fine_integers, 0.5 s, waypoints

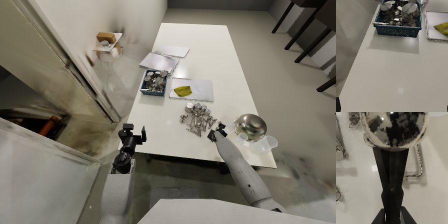R 495 -286 106, 32 -21 -92, -56 -83 0, 13. L 452 244 364, 93 -1 -36, -1 -100 -1, 89. Base. Camera 162 59 967, 55 1 -84, 0 -100 -1
49538,-28614,10621,28462,-8618,5642,1336,45194,24409,36379,25883,-240,17754,8933,0,0,0

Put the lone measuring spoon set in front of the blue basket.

49555,-28614,10633,28472,-8591,5621,0,45194,24410,36379,25875,-240,17766,8933,1851,1590,482
